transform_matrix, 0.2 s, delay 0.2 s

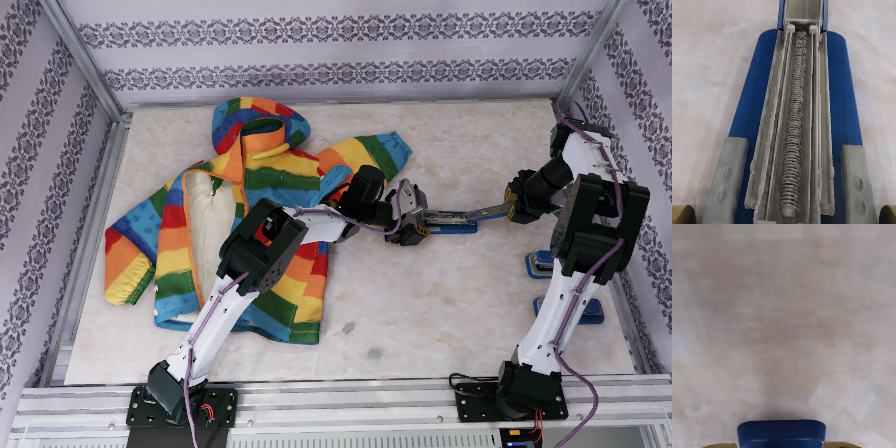R 384 -367 52, -1 35 -94, -100 2 2, 25. L 389 -184 11, 4 -93 -38, -100 -5 1, 59. Camera -150 8 953, 49 1 -87, -2 -100 -1
right matrix: -0.029 -0.999 -0.012 0.384 -0.937 0.023 0.348 -0.367 -0.347 0.022 -0.937 0.052; gripper: 0.025
left matrix: 0.023 -0.999 0.041 0.389 -0.376 -0.047 -0.925 -0.184 0.926 0.006 -0.377 0.011; gripper: 0.059

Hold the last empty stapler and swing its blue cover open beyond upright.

right matrix: -0.021 -1.000 -0.003 0.384 -0.932 0.018 0.363 -0.366 -0.363 0.011 -0.932 0.045; gripper: 0.021
left matrix: 0.025 -0.999 0.027 0.387 -0.388 -0.034 -0.921 -0.183 0.921 0.013 -0.389 0.008; gripper: 0.045
